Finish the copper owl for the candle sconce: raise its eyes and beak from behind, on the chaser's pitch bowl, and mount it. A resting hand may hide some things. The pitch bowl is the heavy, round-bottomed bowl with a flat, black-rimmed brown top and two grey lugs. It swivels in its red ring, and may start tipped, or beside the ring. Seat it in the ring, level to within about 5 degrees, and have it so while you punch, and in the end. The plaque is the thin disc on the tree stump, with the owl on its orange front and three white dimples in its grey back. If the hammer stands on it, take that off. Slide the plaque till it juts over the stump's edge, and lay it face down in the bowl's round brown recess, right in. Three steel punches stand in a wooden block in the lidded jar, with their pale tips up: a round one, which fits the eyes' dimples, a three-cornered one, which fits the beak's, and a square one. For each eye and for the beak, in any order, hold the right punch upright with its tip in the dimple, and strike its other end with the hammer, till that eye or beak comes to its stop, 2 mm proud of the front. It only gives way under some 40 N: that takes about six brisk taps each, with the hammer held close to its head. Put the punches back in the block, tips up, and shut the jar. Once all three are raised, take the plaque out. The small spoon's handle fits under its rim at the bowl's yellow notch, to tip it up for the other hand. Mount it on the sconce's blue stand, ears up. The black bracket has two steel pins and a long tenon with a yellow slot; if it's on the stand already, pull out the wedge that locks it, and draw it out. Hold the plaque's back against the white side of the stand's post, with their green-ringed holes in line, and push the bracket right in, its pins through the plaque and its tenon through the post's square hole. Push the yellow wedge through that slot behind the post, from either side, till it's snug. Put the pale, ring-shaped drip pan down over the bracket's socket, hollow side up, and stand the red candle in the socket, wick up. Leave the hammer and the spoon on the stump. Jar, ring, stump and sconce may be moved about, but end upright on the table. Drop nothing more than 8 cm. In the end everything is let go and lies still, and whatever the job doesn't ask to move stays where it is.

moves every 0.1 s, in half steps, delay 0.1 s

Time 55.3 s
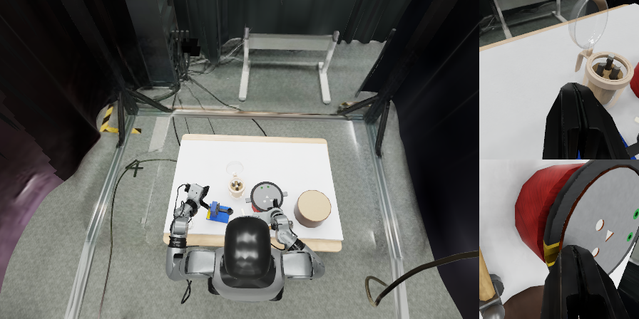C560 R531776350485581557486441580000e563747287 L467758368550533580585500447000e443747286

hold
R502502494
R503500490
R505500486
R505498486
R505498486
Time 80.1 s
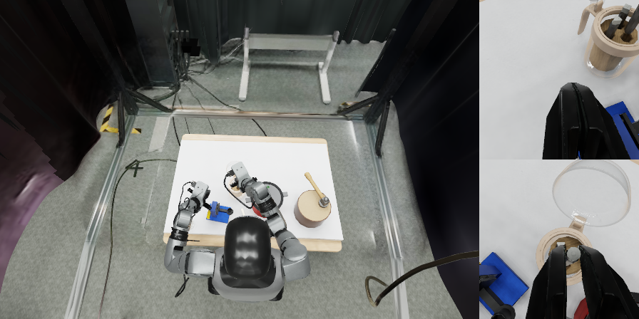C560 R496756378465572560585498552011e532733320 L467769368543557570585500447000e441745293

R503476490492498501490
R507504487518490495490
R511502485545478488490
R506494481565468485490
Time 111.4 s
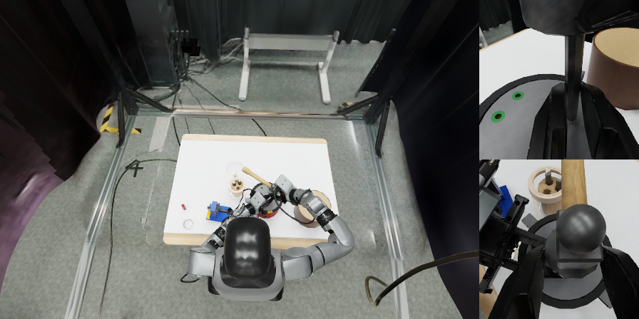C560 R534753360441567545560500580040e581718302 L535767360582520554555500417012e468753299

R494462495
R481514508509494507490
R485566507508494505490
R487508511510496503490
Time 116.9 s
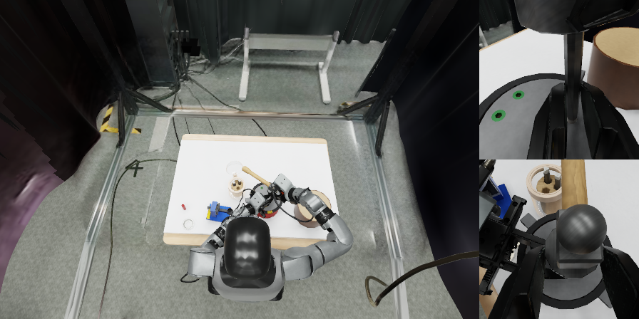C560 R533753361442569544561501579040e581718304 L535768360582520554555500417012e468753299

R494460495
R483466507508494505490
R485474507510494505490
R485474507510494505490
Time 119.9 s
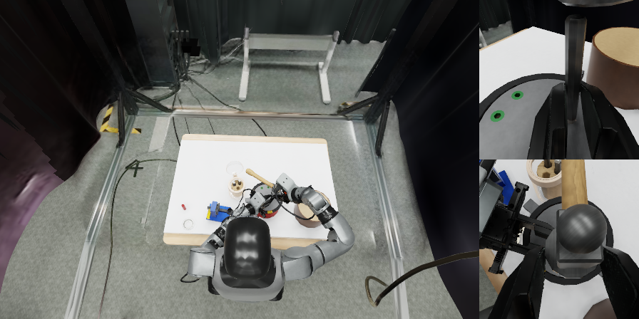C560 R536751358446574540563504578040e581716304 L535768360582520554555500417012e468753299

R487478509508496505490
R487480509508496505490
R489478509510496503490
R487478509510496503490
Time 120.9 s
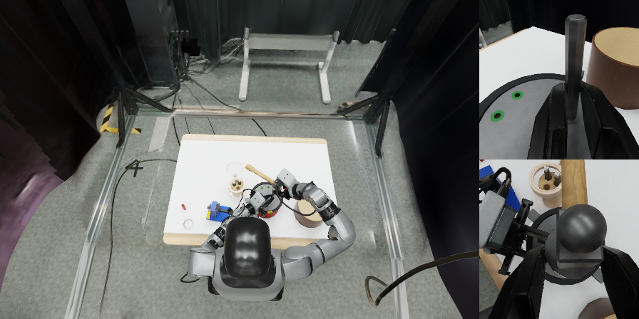C560 R535743359446573541562503578040e581712306 L535768360582520554555500417012e468753299

R491476507508496503490 L502448498
R491476509508496505490 L502454502505500494490
R491478509510498505490 L506460505507500491490
R489478509510498503490 L508466505507500491490
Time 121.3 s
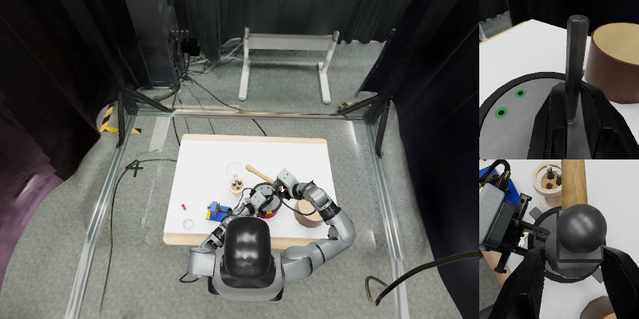C560 R535743358445574540562504578040e581712306 L534766359581526553555500417012e467753299

R489476509510498503490 L508468505507500491490
R472474506510496505490 L494466502511502489490
R458474503508494505490 L482466501513502487490
R460474503508494505490 L486462501513502487490
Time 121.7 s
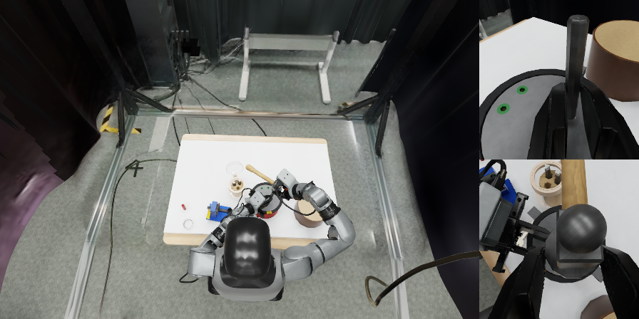C560 R535743359446574541563503578040e580712306 L533767359580527554556500417012e467753299

R464476503508496505490 L488464503511502487490
R470482504508498503490 L490464503511502487490
R466480505510496505490 L488466503511500487490
R468480505510494505490 L492466503511500489490
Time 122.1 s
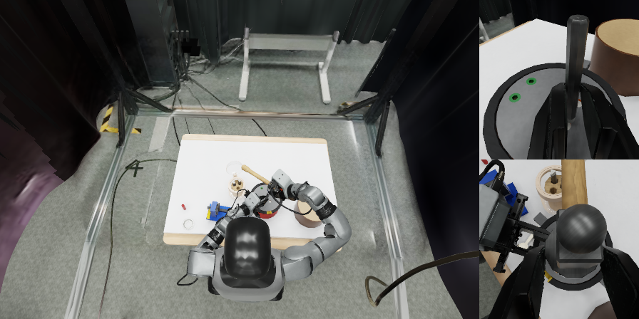C560 R530743358446574540563504578040e579714309 L529767358581524554556501417012e463753297

R474478506510496505490 L494468504511500489490
R478484506508496505490 L500472506511502489490
R482488505508496505490 L504478506509502489490
R485490507508496505490 L506484505509502491490
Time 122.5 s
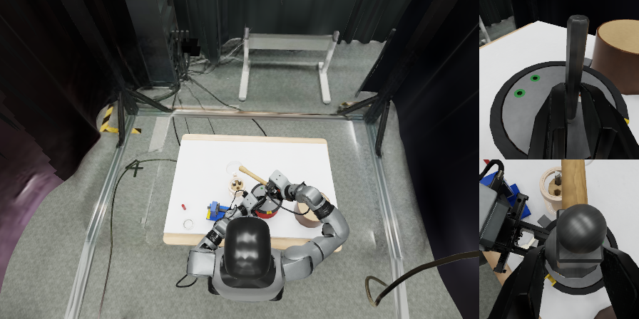C560 R528744358445574540562504578040e578715310 L527767358581523554556502417012e462753296

R485486507510496505490 L506480505507500491490
R487482509510496503490 L506480505507500493490
R487480507510496503490 L506480503505500494490
R487478509510496505490 L506480503505500494490
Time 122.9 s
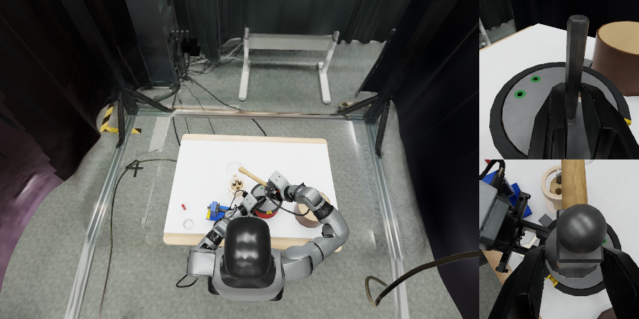C560 R528745357445574540562504578040e578716309 L527767358581521554555502417012e462753296

R487478507510496505490 L506480503505500494490
R487478509510496505490 L506480502505502494490
R487478509510496503490 L506480502505502494490
R487478509510496503490 L506480503505500494490
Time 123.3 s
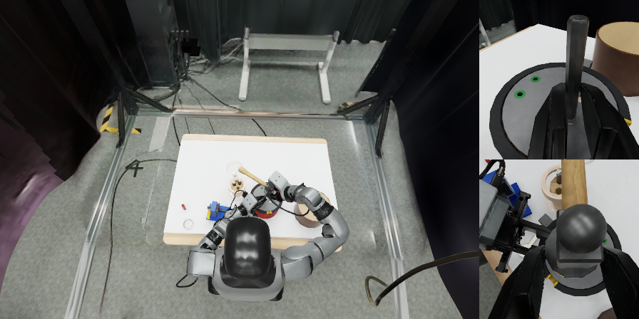C560 R528745357445574540562504578040e578716309 L527767358581520555555502417012e462753296

R487478509508496505490 L506480503505500494490
R487478509508496505490 L506480503505500494490
R487478509508496505490 L506480503504502496490
R489478509510498503490 L506480503504502496490
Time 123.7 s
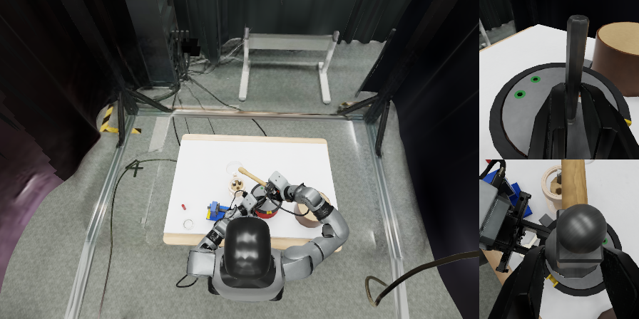C560 R528745357445574540562504578040e578716309 L527767358581520555555502417012e462753296

R487476509510498503490 L506480503503500494490
R487476509510496505490 L504480504505500494490
R485476507508496505490 L504478504505500494490
R485476509510496505490 L506480503505500494490
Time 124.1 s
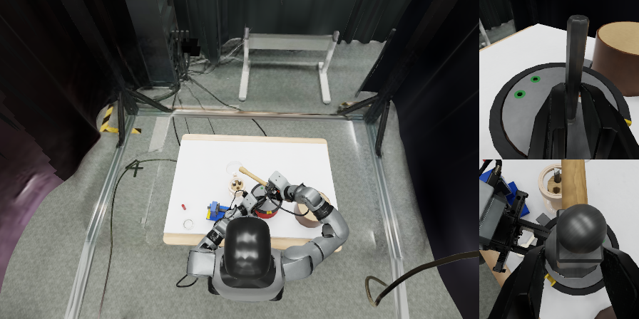C560 R528746358446574540563503578040e578716309 L527767358581521554555502417012e462753296

R487476509510496505490 L504480504505500494490
R487476509510496505490 L506480503506500496490
R487476507508496505490 L506480502505500494490
R487476507508496505490 L506480502505502494490
R487478507508496505490 L506478502505502494490
R487476509510496505490 L506478503505502494490
R487476509510496505490 L504480504506500496490
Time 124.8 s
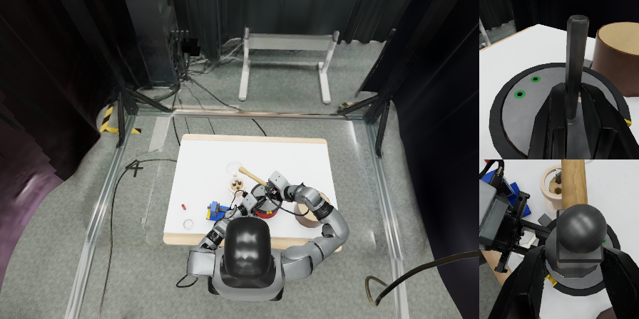C560 R528745358445574540562504578040e578716309 L527767358581520555556502417012e462753296

R487476509510496505490 L504480504506500496490
R487476509510496505490 L504480504506500496490
R487478509510496505490 L506480503505502494490
R489478509510498505490 L506480503505502494490
R489478509508498505490 L506480503502500498490
R489478507508496503490 L506480505500500502490
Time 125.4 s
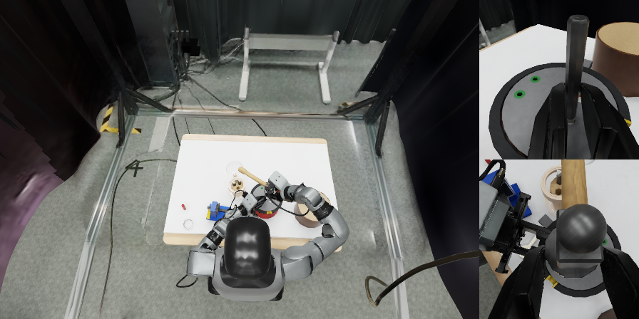C560 R528746358445573540562504578040e578716309 L527767358581520554555502417012e462753296

R489476509508496503490 L506480505
R489476509510498503490 L506480503
R489478509508498505490 L504484504503500494490
R487478507508496505490 L504486504503500494490
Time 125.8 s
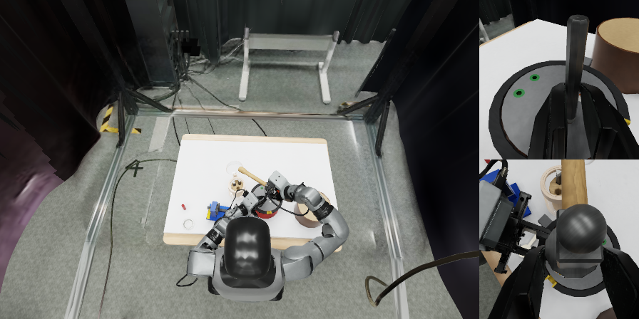C560 R528745358446574540563503578040e578716309 L527767358581524554555501417012e462753297

R487478507508496505490 L504490504505500494490
R487478509510496505490 L504494504504500496490
R487478509510496505490 L506494503
R487478507508496505490 L506494502
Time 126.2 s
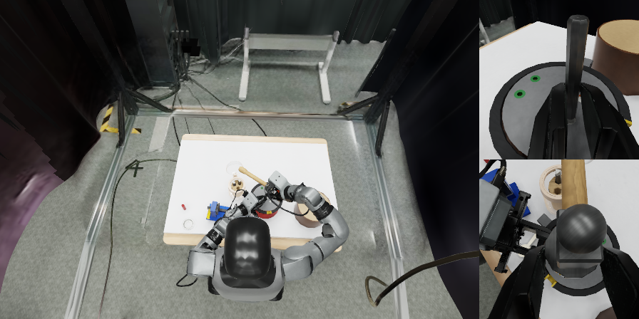C560 R528745358446574540562504578040e578716309 L527767359581522554555502417012e463753297

R487478507508496505490 L506492502
R487478507508496505490 L504492502
R489478507508498505490 L504492502
R489478507508498505490 L504492502
R489478509510498503490 L504492502
R487476509510496505490 L506492502
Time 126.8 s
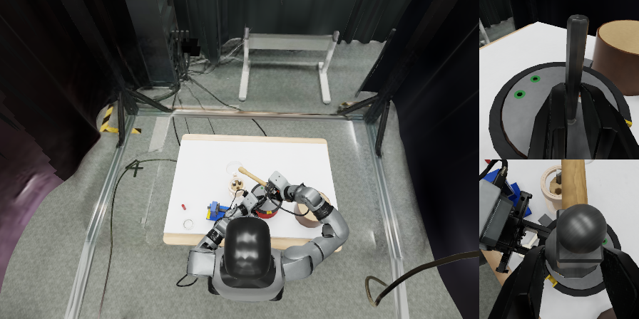C560 R528745358445574540562504578040e578716309 L527767359581522554555501417012e463753297

R487476507508496505490 L504492502
R487476507508496505490 L504492502
R487476507510496505490 L504492502
R487476509510496505490 L504494502
R487476509510496505490 L504492502
R487476509510496505490 L504492502
R487476509508496505490 L504492502
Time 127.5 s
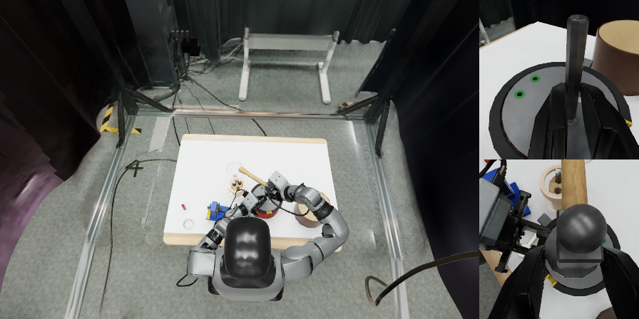C560 R528746358446574540562504578040e578716309 L527767359581522554555501417012e463753297

R487476507508496505490 L504492502
R487476509508496505490 L504492502
R489478509508498505490 L504492502
R489478509510498503490 L504492502
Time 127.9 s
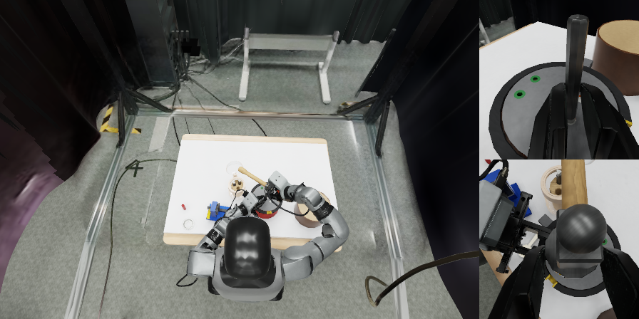C560 R528745358445573540562504578040e578716309 L527767359581522554555501417012e463753297

R487478509510498503490 L504492502
R489478507508496503490 L504492502
R484478505508494505490 L504492502
R487476507508496505490 L504492502
R487478509510496505490 L504494502
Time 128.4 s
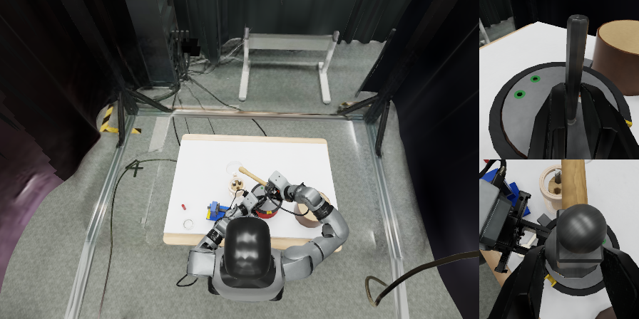C560 R528745358446574540562503578040e578716309 L527767359581522554555501417012e463753297

R487478509510496505490 L504494502
R487478509510496505490 L502492500
R487478507508496505490 L498492498
R489478507508496505490 L500492494
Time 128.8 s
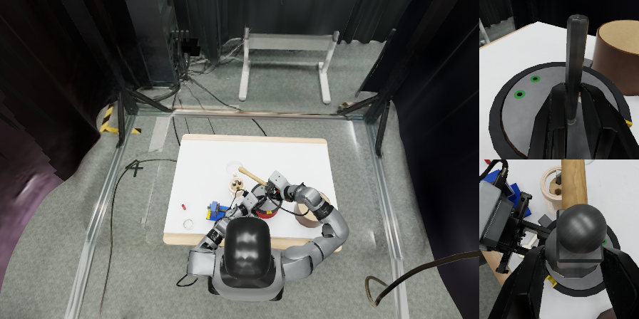C560 R528745358445573540562504578040e578716309 L527767359581522554555501417012e463753297

R491482507508498503490 L501492490
R491482507508498503490 L508492495
R491484507506498503490 L512492501
R490484505506498503490 L510492505
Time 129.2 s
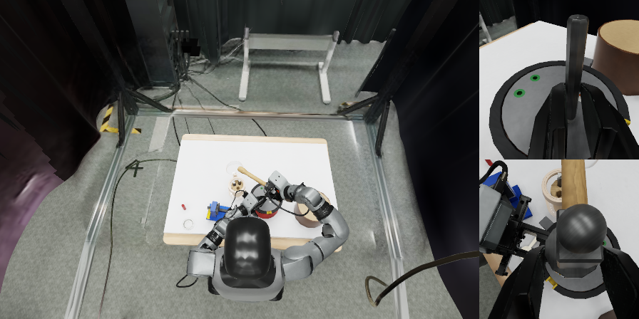C560 R527745358444573540561504579040e578716309 L527767358580523555557501418012e462753296

R491484507506498503490 L507492509
R491484507506498503490 L501492508
R490484505506498503490 L497492506
R490484505506498503490 L494492502
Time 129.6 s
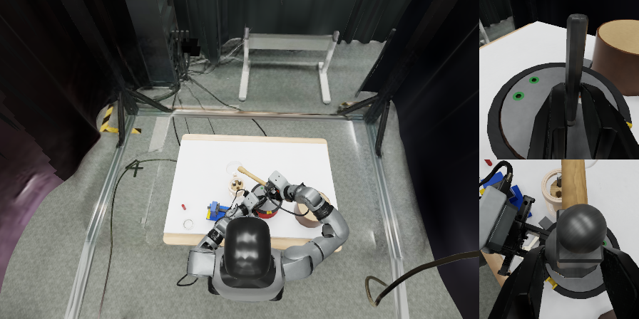C560 R527745358444573540562503579040e578716309 L528767359581523554555502417012e463753297

R490484505506498503490 L492492499
R490484505506498503490 L496492496
R490484505506498503490 L500490494
R490484505506498503490 L504492496
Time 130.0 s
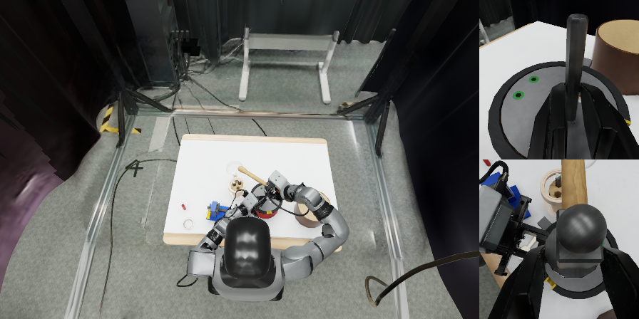C560 R528745358445573541562503578040e578716309 L527767358581523554555501417012e463753296

R490484503504496504490 L508492497
R490484503504496504490 L506492502
R490484505506498503490 L506492503
R493486507506498503490 L504492506
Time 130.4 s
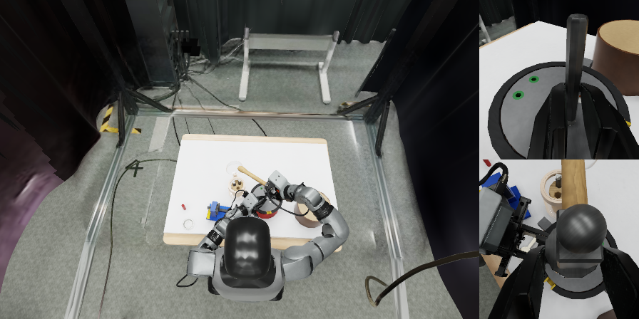C560 R528744358445573541562503579040e578716309 L528767358580523555556501417012e463753296

R493486507506498503490 L500492506
R492486505506498503490 L498492504
R492486505504498504490 L496492502
R492486505504498504490 L498492500
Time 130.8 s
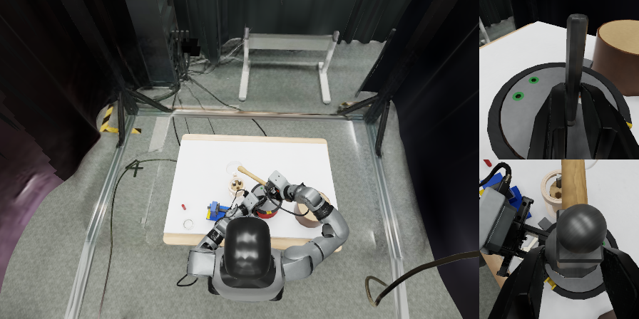C560 R527744358444573541562503579040e578716309 L528767359581523554556501417012e463753297

R493484507506498503490 L500492500
R493484507506498503490 L500492500
R493484507506498503490 L500492500
R493484507506498502490 L500492500
R493486507506500502490 L500492500
R495486506506500502490 L500492502
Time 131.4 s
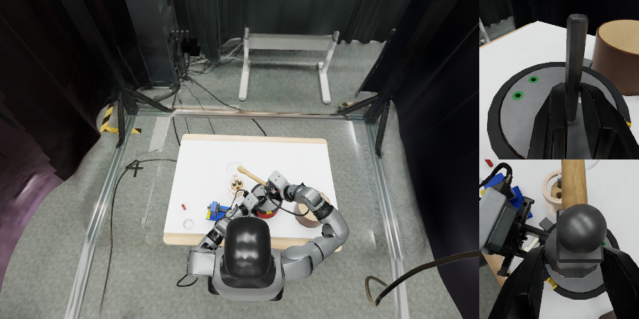C560 R527744358444572541561503579040e578716309 L528767358581523554555501417012e463753297

R492488505 L500492502
R492486505504498504490 L500494502
R492486503504498504490 L500492502
R492486503504498504490 L500494502
R492486505504498504490 L500492502
R492486505504498504490 L500492502
R492486505506498503490 L500494502
R493486507506498503490 L500494502
R493486507506498503490 L500492502
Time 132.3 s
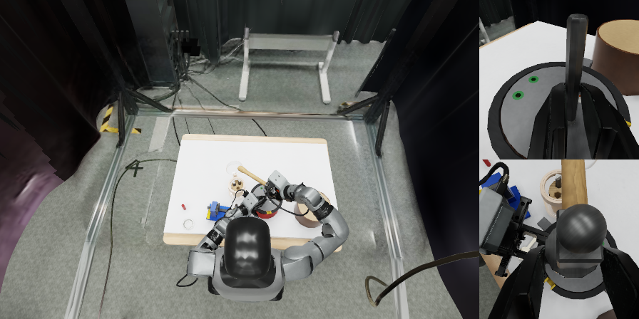C560 R528744358445573541562503578040e578716309 L528767358581523554555501417012e463753296

R492484505506498503490 L500492502
R492484505506498503490 L500492502
R492486505506498503490 L500492502
R493484507506498503490 L500494502
R493484507506498503490 L500494502
R492484505506498503490 L500494502
R493484507506498503490 L500494502
R493484507506498503490 L500494502
R493484507506498503490 L500494502
R493484507506498503490 L500494502
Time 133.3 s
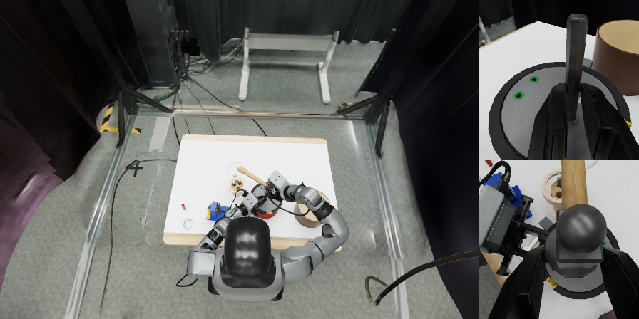C560 R527745358444573540561503579040e578716309 L527767359581522554556502417012e463753296

R493484507506500502490 L502494502
R495486506 L502496502
R494488504 L502496500
R494490502 L502496500
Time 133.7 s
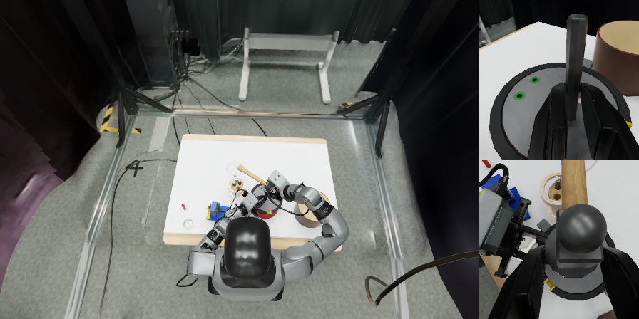C560 R527744358445572542562502579040e578716310 L527767359581522555556502417012e463753296

R494490502
R494490502
R494490502 L502502496
R494490502 L500506494
R494490502 L495506492
R494490502 L492504495
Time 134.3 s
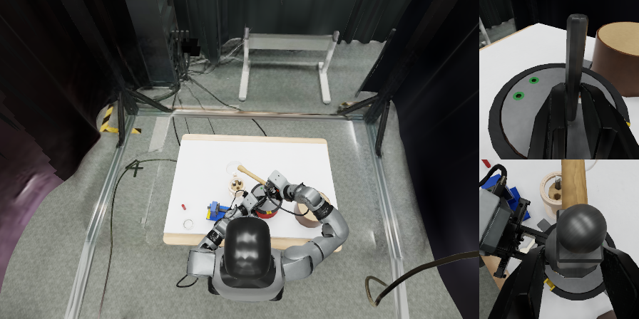C560 R527744358445572542562502579040e578716310 L527767358581521555556501417012e462753296

R494490502 L494502500
R494492502 L499502508
R494492502 L503504510
R494492502 L509504507
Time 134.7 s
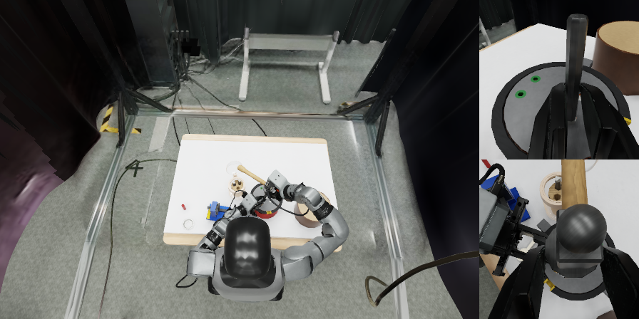C560 R527744358445572542562502579040e578716310 L527767359581521555556502417012e462753296

R494492502 L510504499
R494492500 L509504493
R494492500 L505504490
R494492500 L501504488
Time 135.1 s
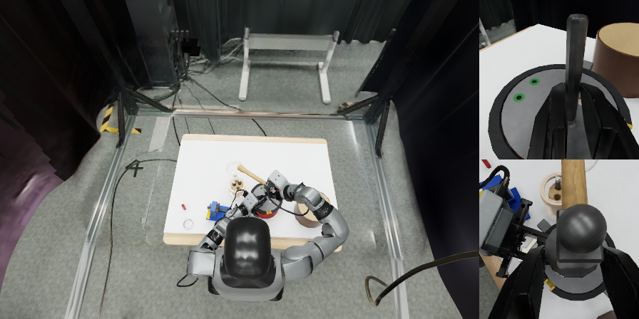C560 R527744358445572542562502579040e578716310 L528767359581521555556501417012e463753296

R494492500 L495504492
R494492500 L492504497
R494494500 L494504500
R496494502 L496504504
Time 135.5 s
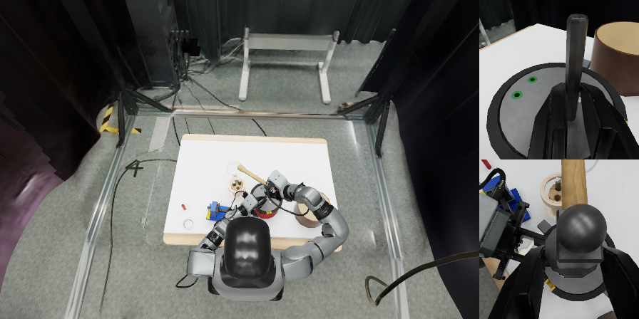C560 R527743358444572542562502579040e578716310 L527767358581521555556502417012e462753296

R494494502 L498504506
R496494502 L503504508
R496494502 L504502504
R496494502 L506502502
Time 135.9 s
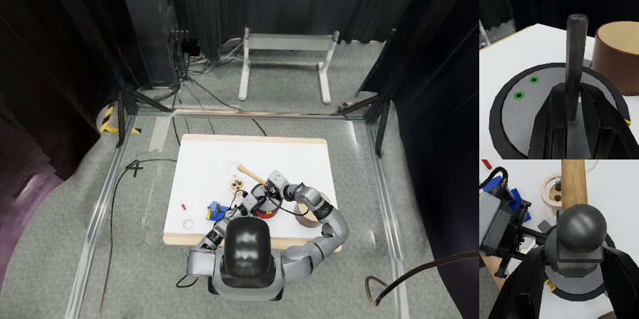C560 R527743358444572542562502579040e578716310 L527767358581521554555502417012e462753296

R496494502 L504502498
R496494502 L504502496
R496494502 L502502496
R496494502 L500502498
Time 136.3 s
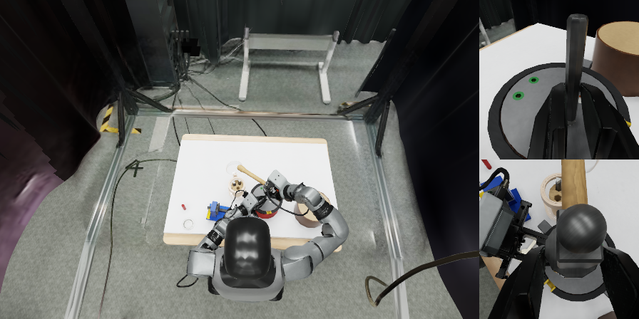C560 R527743358444572542562502579040e578716310 L527767358581521555556501417012e463753296

R496494502
R496494502
R496494502
R496496500
R498496500
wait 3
L498504498
L494506497
L495506492
